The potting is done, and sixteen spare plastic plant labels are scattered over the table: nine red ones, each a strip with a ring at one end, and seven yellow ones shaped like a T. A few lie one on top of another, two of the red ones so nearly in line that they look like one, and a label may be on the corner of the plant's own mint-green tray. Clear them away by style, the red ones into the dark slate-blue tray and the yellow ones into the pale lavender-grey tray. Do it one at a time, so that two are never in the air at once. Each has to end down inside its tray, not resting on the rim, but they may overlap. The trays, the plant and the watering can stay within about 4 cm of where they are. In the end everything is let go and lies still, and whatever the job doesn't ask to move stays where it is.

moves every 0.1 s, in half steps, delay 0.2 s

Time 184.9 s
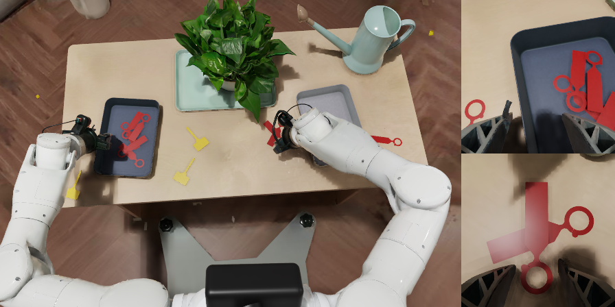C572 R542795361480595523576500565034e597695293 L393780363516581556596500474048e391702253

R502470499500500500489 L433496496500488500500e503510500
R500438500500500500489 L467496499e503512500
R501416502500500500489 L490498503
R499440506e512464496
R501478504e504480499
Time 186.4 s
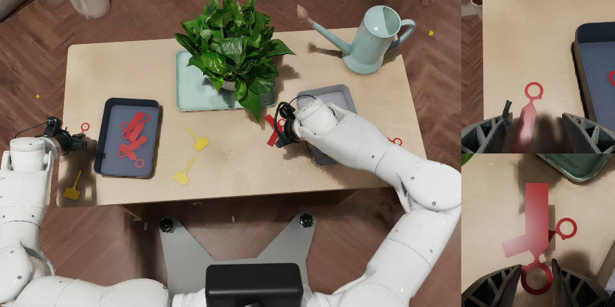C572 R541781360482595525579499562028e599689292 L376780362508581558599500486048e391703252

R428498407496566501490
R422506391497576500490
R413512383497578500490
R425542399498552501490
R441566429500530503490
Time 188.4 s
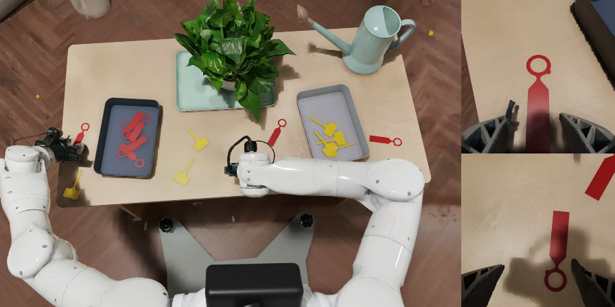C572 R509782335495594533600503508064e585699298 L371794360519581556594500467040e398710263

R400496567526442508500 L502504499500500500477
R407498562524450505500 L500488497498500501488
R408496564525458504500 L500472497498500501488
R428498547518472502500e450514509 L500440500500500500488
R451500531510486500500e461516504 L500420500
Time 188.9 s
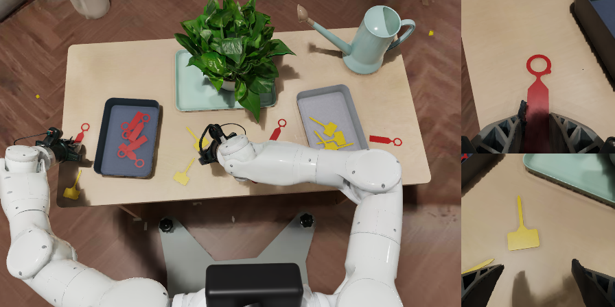C572 R483779352467584543583504556065e574698303 L371793360519581555594500467023e398709262

R472502513 L500444503
R490502503 L501480504
hold
hold
hold
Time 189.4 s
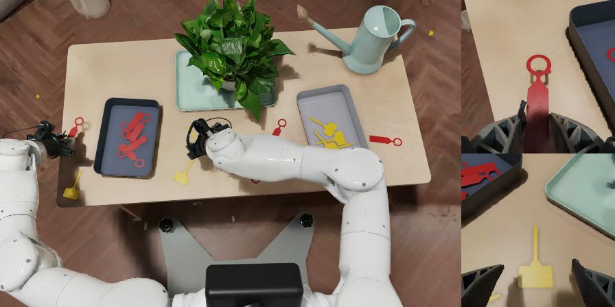C572 R474779358462581546577500564065e567699304 L370782360519581555594500467023e393704257

hold
L527492493500494500490
L553480484498488501490
L584478479498476501490
L572486483498478501490
L585492478497478500490
L559490482498476501490
L584502479502478499490
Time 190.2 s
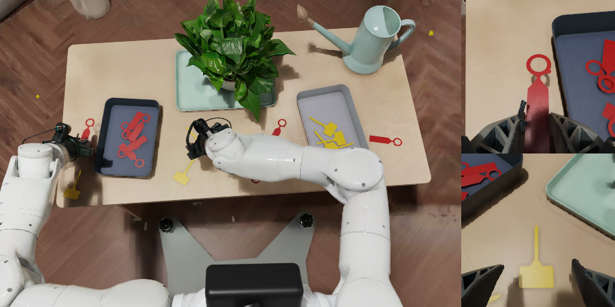C572 R474779358462581545577500564065e567699304 L384779356507582557599500487023e389699246

L557504483502478499490
L584512476500474497490
L555506485501476502490
L565536485500490497490
L539556489503486500490
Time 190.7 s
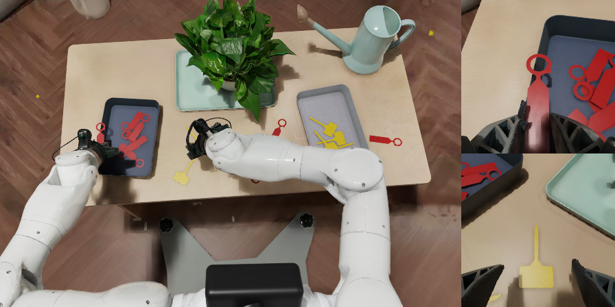C572 R474779358462581545577500564065e567699304 L399780352492581558599501512023e389699243

L537564486499494498490e517554500
L516550491e515540497
L497522500
L497506500
hold
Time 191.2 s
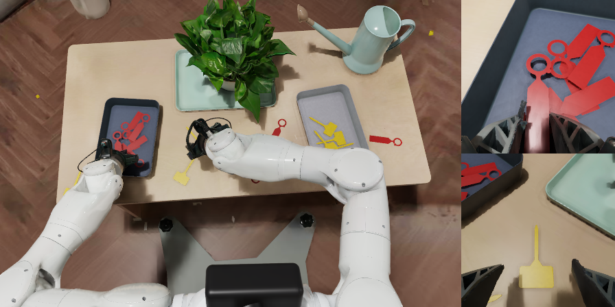C572 R474779358462581545577500564065e567699304 L407791350489581558598500518023e392708243

hold
R498542504 L498500501500500500515
R493584507 L498500501500500500515
R499586498 L500476500497502500510
R501560494 L504450499493506500500
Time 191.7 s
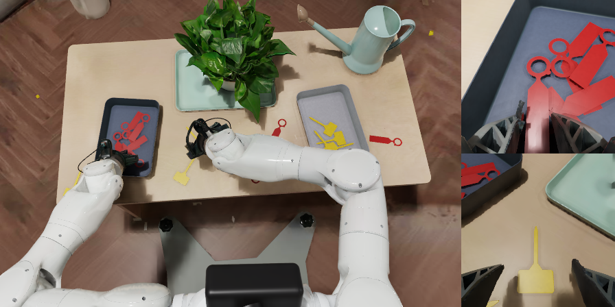C572 R474784359462580546577500564065e565701304 L407791350489581558598500518031e392709244

R502532499 L515434504476522500505
R500518497e498518494 L528438502457536499505
R500508500500500500492e501514494 L531450509466530497500
R502506499498500501492 L537468508476522495500
R503502500500500500473 L524490500485512496500
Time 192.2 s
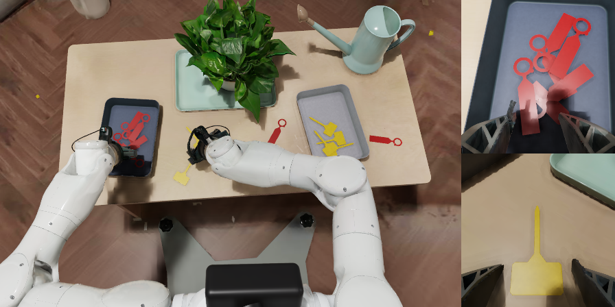C572 R473795359462581545577500564063e561708302 L411780348498592539600502500041e392706249

R504502502500502500477 L493498497495502504500
R504502502499502498488 L496506495
R504502502499502498489
R506502501500500500489
R504502499
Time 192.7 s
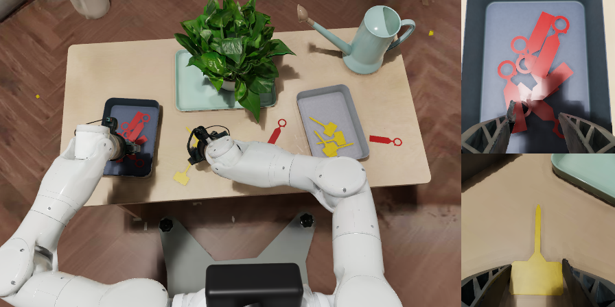C572 R473795359462581545577501564047e561708302 L415778349502595531600500492041e392702255

R504486499
R503472500
R504438505
R504414505 Le495482504
R502440506 Le495482504
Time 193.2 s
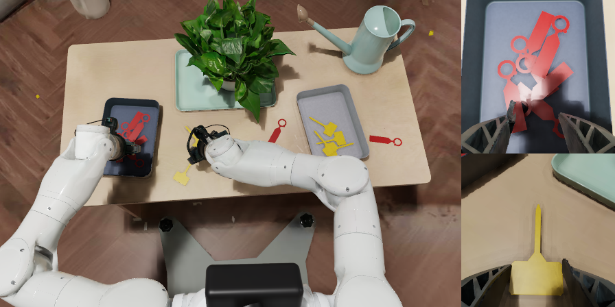C572 R473791358462581544577501564047e563707302 L415778349502595531600500492041e392702255

R502478506e507500500 L498500497
R506500501e503508498
hold
hold
hold
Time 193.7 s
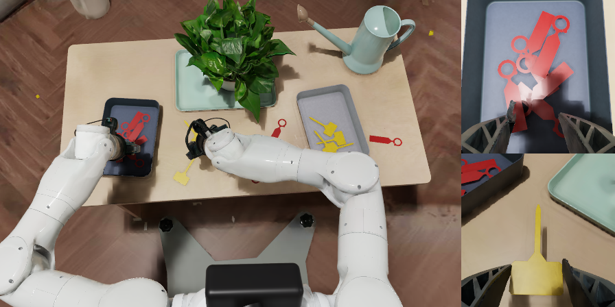C572 R473782359462581545576501564047e566703303 L415778349502595531600500492041e391700256

hold
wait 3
R533494501500502500490 L534502505
R567490501 L566502509
R611490494502506499490 L615502516
R638492479500510497490 L640502520
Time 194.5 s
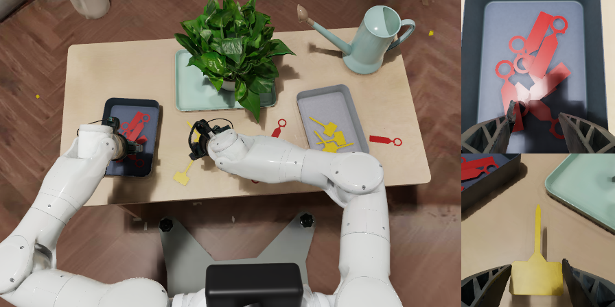C572 R477782358462581545577501564047e571703302 L419778349502595531600501493041e393701258

R652496472499512498490e629500439 L657502515
R651496470500512500490e625504424 L653502510e553528570
R654504478497514500490 L652502502e560524570
R652504489497514500490 L649502494
R655502517500514500490 L652504484
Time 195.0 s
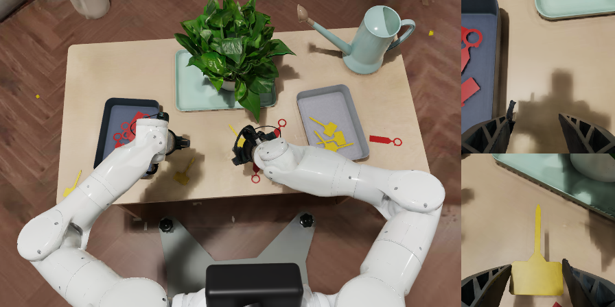C572 R515780352466581548582500557047e599700288 L458778353502595531600500494041e406711274

R652500533500514500490e562488428 L651504480
R650498554502516499490e543494444 L648504472
R644502564500516500490 L643504466
R642506570499514498490 L638504459e591504548
R639502577502512499490 L634504457e593494544
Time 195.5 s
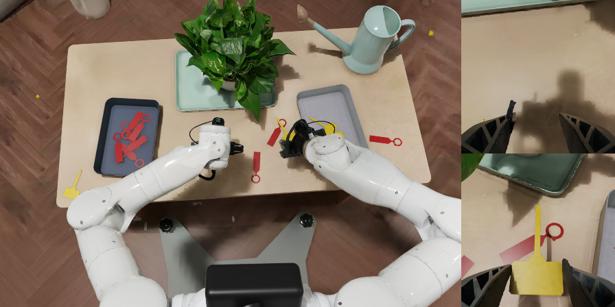C572 R548780359471581551587501549047e614697275 L492779348502595531600500493041e424717287

R614526566502508499490 L598502469
R591550551500508497490e483528514 L571504476
R545558524e481534514 L531502492
R512556506 L510502497e504468519
R496534498 L497502502e496466518
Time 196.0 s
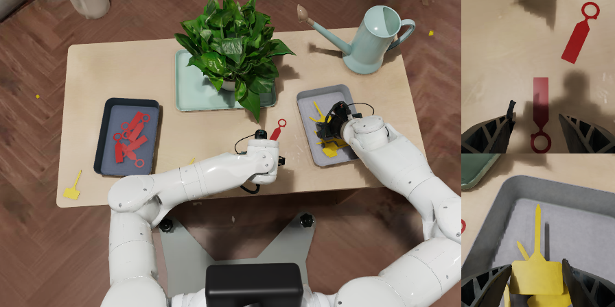C572 R576786375476581554591500542047e614698274 L519779339503595531600500492041e443718294

R496514498 L492500506
L496502501
hold
hold
hold
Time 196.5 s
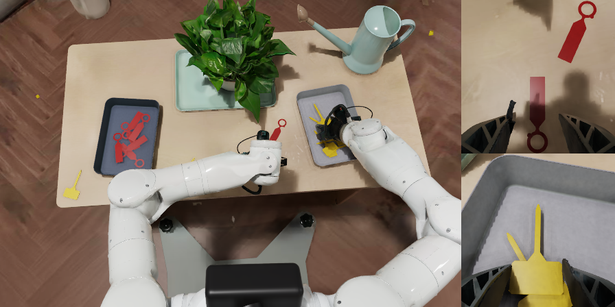C572 R576792375476581553591500541047e612701276 L519779339502595531600500492041e444715296

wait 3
R500500500500500500516 L500542510
R500500500500500500516 L500584517
R508470497500500500511 L495584504
R515438494 L496556498
R540434494487530502486 L502528499e507496503
R557450486474560504486 L500516497e505490506
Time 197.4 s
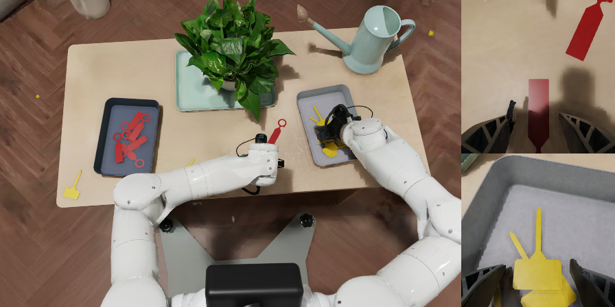C572 R577789374476582552591500542061e613700275 L519792342502595531600500493041e445718295

R554468486477566502492 L501506502501500502491
R549482487480566500500 L502506499500500500491
R546494482482568498500 L499506498500500500473
R544496483485568496500e485524513 L496504498498500501477
R547498483491558494500e487524507 L496490498498500501487e497482510
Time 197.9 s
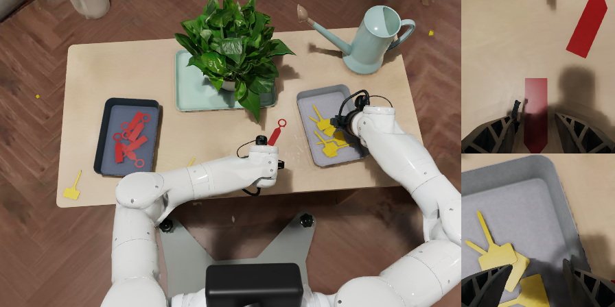C572 R591781370501591542599505487048e614698274 L519795342503595531600499493029e446717296

R543504481495550496500 L496474498498500501487e495474514
R527504486496528498500 L498442501501502502487
R506500498 L500420500
L505444504
L505480504
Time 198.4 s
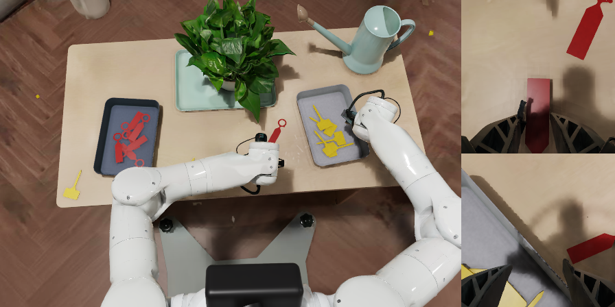C572 R601780366520593531585499448048e612701275 L518787341501595530600501493024e445713298

hold
hold
R525498490500520497500 L473492500
R550498481500540493500 L445482505
R558500478502556489500 L403480516
R553500481506568484500 L382482518
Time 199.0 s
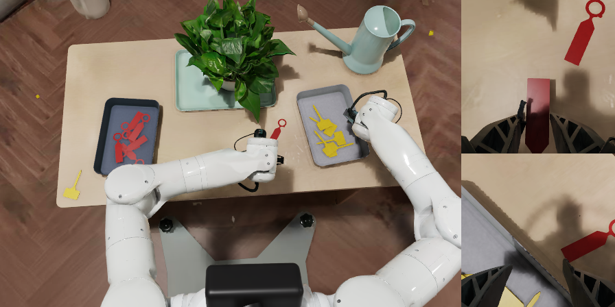C572 R606780364526592528577497436048e611702276 L513781342502595530600500492024e437709297

R544502483510568483500 L368488519e393464461
R543502484513566481500 L370490518e400464454
R546500482513556481500 L364496517
R542502482514546482500 L364500517
R526502488507524490500 L364500517
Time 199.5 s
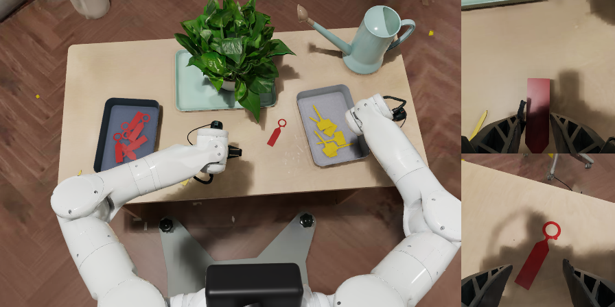C572 R619779360552585513530497405048e608704280 L484778346503595530600500492024e416702289

R506504495 L364498517
L365498518e446490435
L362498521e456492438
Re504484505 L365508518
Re502480506 L364514519
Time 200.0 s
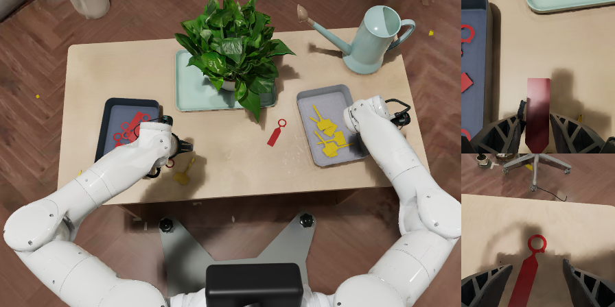C572 R623780358558581509515500401048e606705281 L450778350503595530600500491024e400698274

R507492503 L398540512
R505494504 L429562507
L467564499
L486552498
L502526499
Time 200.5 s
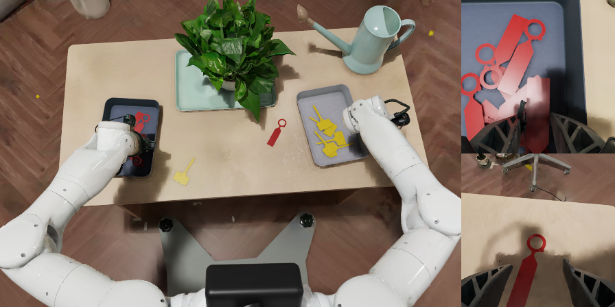C572 R623780358558581508515500401048e606703282 L424786354502595531600500492024e395697266

Re502488503 L500510497
Re502488503
R506494501
R504498499
hold
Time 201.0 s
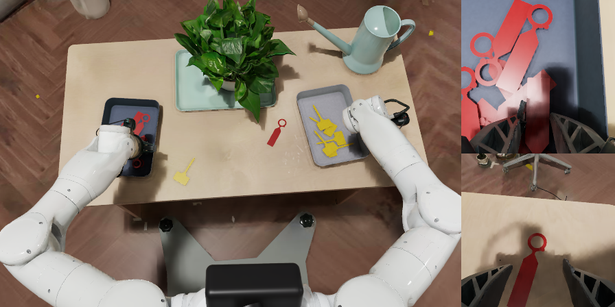C572 R623780358558581509515500401048e606702282 L424791354502595531600500492024e396699267

hold
hold
R524520502 L500502500500500500514
R549540507 L500502500500500500514
R560550504 L495476496500500500510
R558550505 L491450491
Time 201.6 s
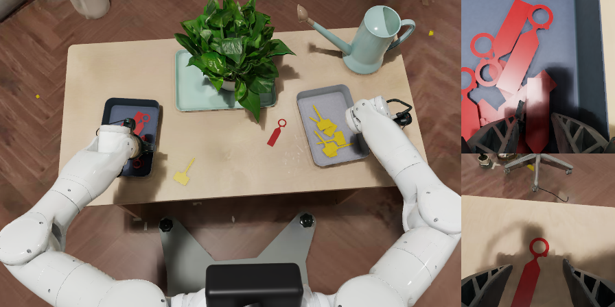C572 R627782359558581510515501401048e606702282 L424791354502595531600500492031e396698266

R531548502 L460440472506502498488
R508546497 L435446451510504497488
R494532499 L405470430513506498493
R496518498 L405490420516510496500
R497508500500498500490 L396502410515510497500
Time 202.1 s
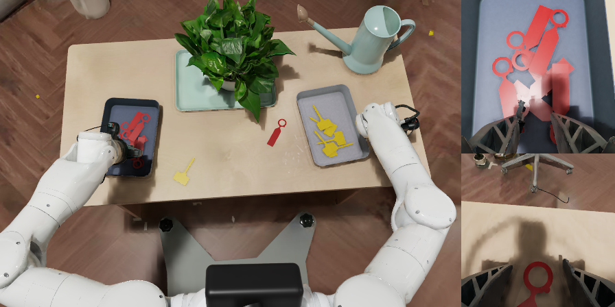C572 R636793360559581509515500401048e602707284 L414781347504593535599499490026e390691254

R496506501500498500490 L398502410516510498500
R497504500498500501473 L397500412516508498500
R499504498498500501477 L398502410516508498500
R498490497498500501488 L398502416514506499500
R498474497500500500488 L399504418512504499500
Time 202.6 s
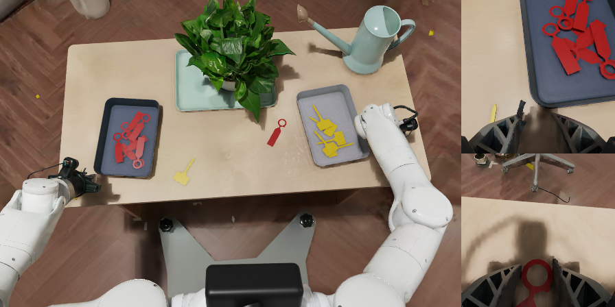C572 R636795360558581509515500401029e602707284 L386779325513584552597499478025e386679229

R500440500500500500488 L424502439507502500500
R503416500 L442504453501500502500
R504442505 L475500479
R504478505 L486500491
hold
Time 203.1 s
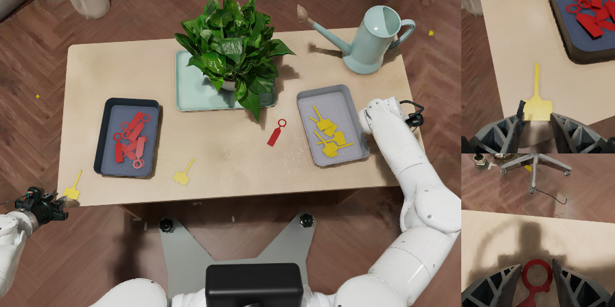C572 R635784359558581508515500401029e606703282 L370780312515581557597500475025e387674222

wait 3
R470496497500498500490
R443492492501496502490
R403492489501488502490
R381492482500484503490
R366498481498478504490
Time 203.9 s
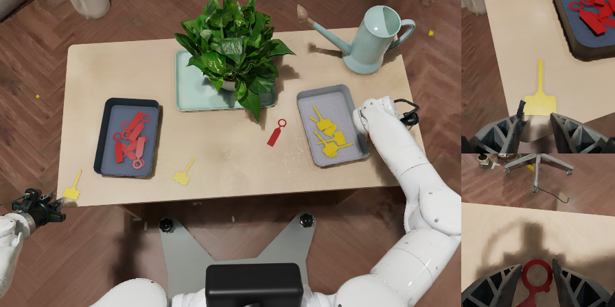C572 R627781358558581510517500401029e607702282 L369780311515581557597500475025e387674222

R366498481500476503490
R361502482500472503490
R359502483500472503490
R360502480500472500490
R358502481500472500490
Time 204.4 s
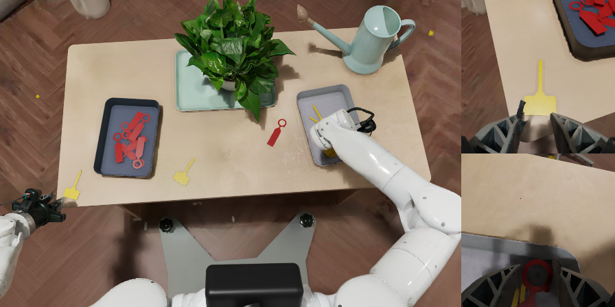C572 R595780353554582520535500406029e605702283 L369780311515581557597500475025e387674222

R359496483502472499490
R362492486503472498490
R363502485502476499490
R366512485502478499490
R400540488500484497490
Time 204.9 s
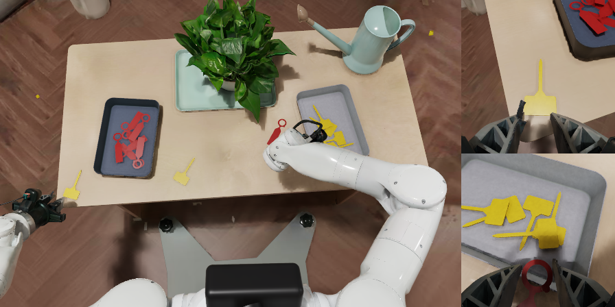C572 R561781348548582532555500416029e593697294 L369780311515581557597500475025e387674222

R434562491500492497490e427520525
R470564492e451516513
R487548499
R497526500
R498510497
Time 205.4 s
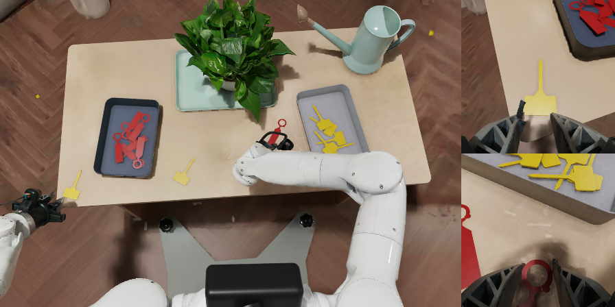C572 R542792346546581537562500422029e577699302 L369780311515581557597500475025e387674222

hold
hold
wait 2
R497502500500500500515 L511520532
R499502498500500500515 L521540564500502500500
R504472499500500500511 L531548581
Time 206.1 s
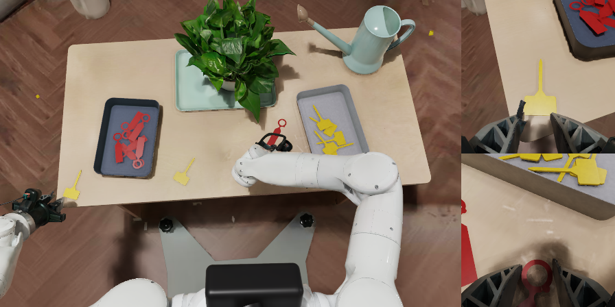C572 R542794346546581537562500422030e576699302 L369780312514581557597500475025e387675223

R507444500e513442508 L525548578
R546422509501500502539e546422499 L514546547
R583412519503498500539 L506542515
R619432518502502499524 L496532495
R632456516503502500506 L500520497
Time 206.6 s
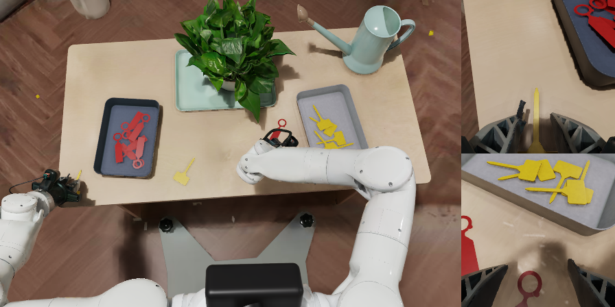C572 R547783346545581536563500422066e582690301 L375791327516581557596500474025e386684236

R640468513 L500510500500500500491
R641468511e587468432 L502508499500500500491
R640468513e576472428 L502506499500500500480
R640468513 L502504499500500500484
R640468513 L502488499
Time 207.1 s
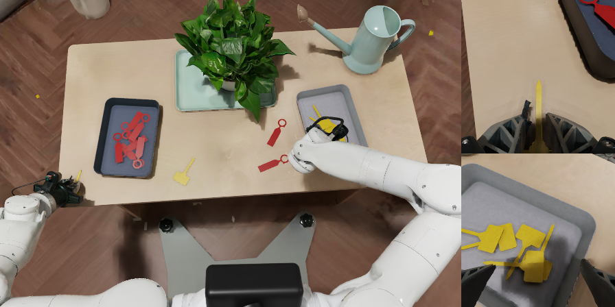C572 R580773350545581537564500423081e605681287 L374795327515581557596500474011e386686238

R641468511 L502474499
R641468511 L501440502
R641470511e538514433 L505418504
R637470512e530518442 L505442506
R631476507 L506482505
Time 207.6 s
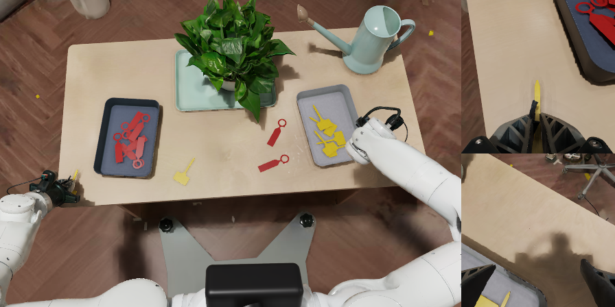C572 R613765354545581538564500423081e619678270 L374787326515581556597500474005e386683234

R601482504 L507502500
R574484503 L504502499
R535490504 L504502499
R514496499 L504502499
L504502499
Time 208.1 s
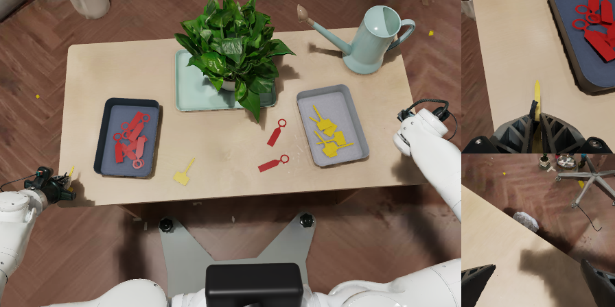C572 R638760356545581537563500422081e623680261 L374782327515581557597501474005e386681231

hold
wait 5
L529482506500502500497
L557462511
L601456521502508499497
L631464524502510499497
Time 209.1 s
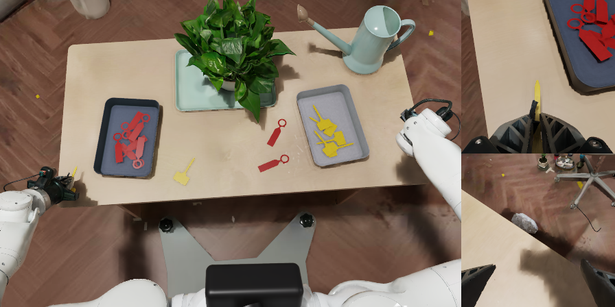C572 R639760355546581537562500422081e623680261 L378781327515581556596500474005e386680230

L650478527502512496497
L651488524502512496497
L652496523502514496497
L654496525502516496497
L651496524503516498497
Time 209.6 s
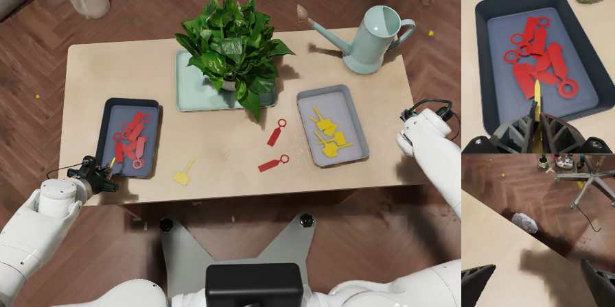C572 R639760355546581537562500422081e623680261 L410775332520581555594500466005e386681231

L651494524503516498497
L650496523502516496497
L651494524502516496497
L650496523503518498497e527570572
L650494523505518496497e537578572
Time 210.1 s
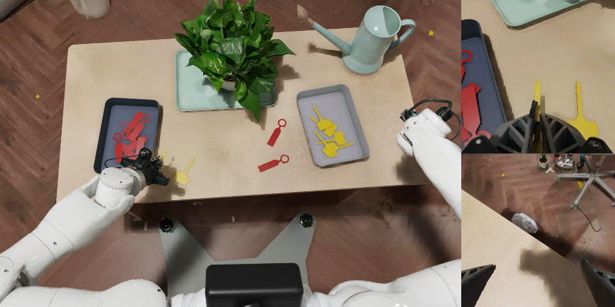C572 R639760355546581537562500422081e623680261 L452776339529580553588499453005e389692249

L648494524504514495497
L644496525505516496497
L644498525505516496497
L642500526503514498497
L645500524503516498497e591564568
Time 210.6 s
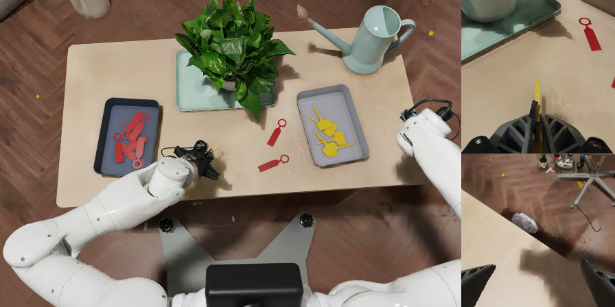C572 R639760355546581537562500422081e623680261 L486775344538577552581500441005e400707267

L642500523505516496497e597560559
L641500524504512495497
L640498527505512496497
L640500527506512498497
L641502524504510499497
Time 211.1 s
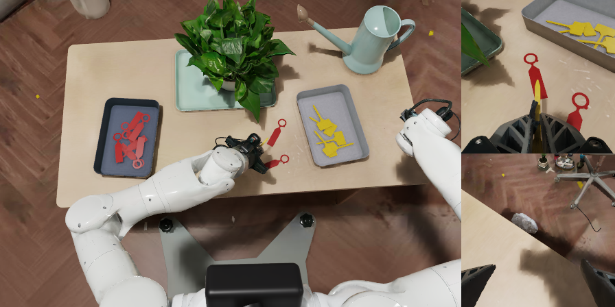C572 R639760355546581537562500422081e623680261 L524775350547574549572500431005e423720284

L642502523504510499497
L642502526504510499497
L638508527503508500497
L635514526503508500497
L601544521503506500497e622496484
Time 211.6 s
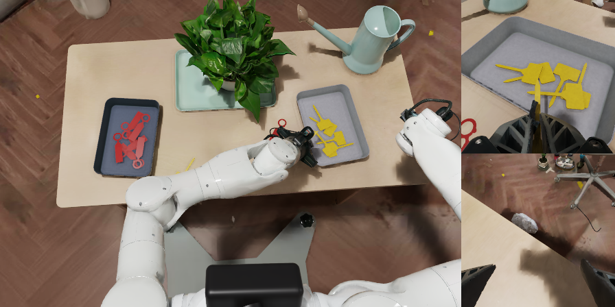C572 R639760355546581537562500422081e623680261 L562774355553571547565502424005e455721294

L567572518e604504470
L526578508
L504560505
L494536505
L496514501
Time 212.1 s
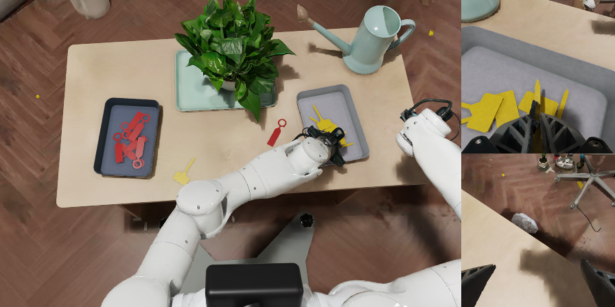C572 R639760355546581537562500422081e623680261 L582786359555569546562503421005e481719291

hold
hold
L498500501502500499517
L498500501502500499517
L498502501500500500511
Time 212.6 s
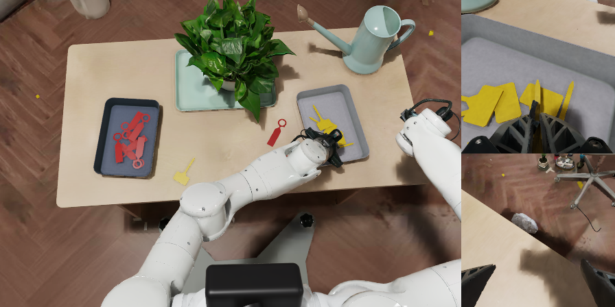C572 R639760355546581537562500422081e623680261 L582789359555570546562503422007e482720290

hold
hold
hold
L488474497
L477446492
L429446477495508506521
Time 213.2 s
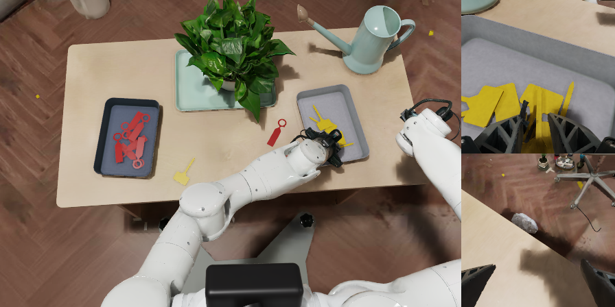C572 R639760355546581537562500422081e623680261 L581788359555570546562503422020e480720290

L388462457489516515521
L364478458486522522511
L368482450485528523500
L364490452485526523500
L364494452485524521500
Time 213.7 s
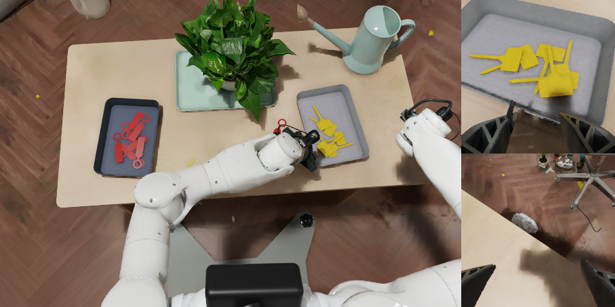C572 R639760355546581537562500422081e623680261 L557780350550580533551504414041e455717296

L397496463489516513500
L425498478494510509500
L467498485498506504500e472468503
L489498498e491478504
hold
